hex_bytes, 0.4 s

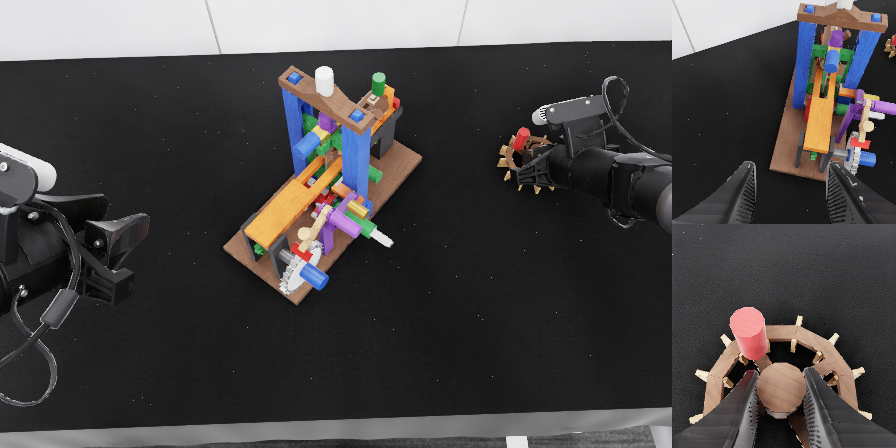R 274 667 459, -18 72 67, 97 0 25, 23. L -195 410 224, 36 63 69, 90 -2 -44, 38. Camera 704, -2 88 47, 100 2 0

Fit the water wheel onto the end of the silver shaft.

8977BA767832819948FFF8008008008008008009ED
